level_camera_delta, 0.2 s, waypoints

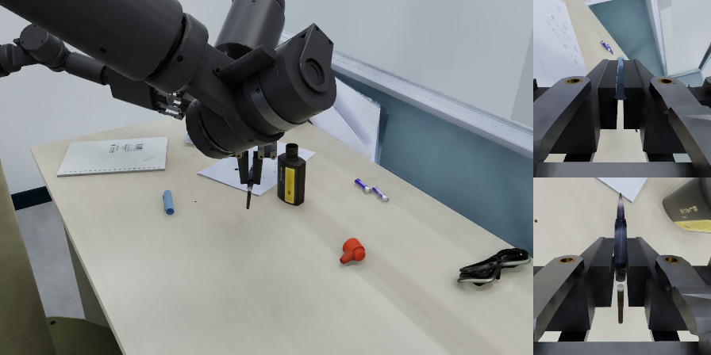R -27 436 774, -1 99 13, 100 2 -3, 8. L -123 392 959, 92 19 -34, 5 -92 -38, 3. Camera 511, 0 50 87, 100 0 0

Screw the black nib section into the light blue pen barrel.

R500490530506547510492 L500500500500500499497
